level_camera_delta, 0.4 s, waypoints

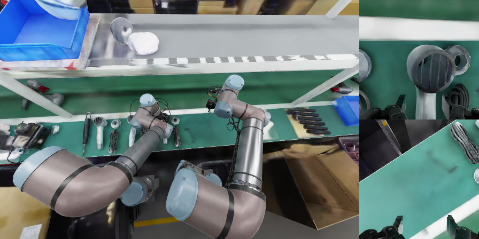R 272 742 377, 0 100 1, -88 0 47, 69. L -83 890 355, 19 98 -4, 98 -19 6, 58. Camera 988, 5 92 40, 100 -6 0

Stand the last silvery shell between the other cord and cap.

R500500500500500500501 L426361495501490517501
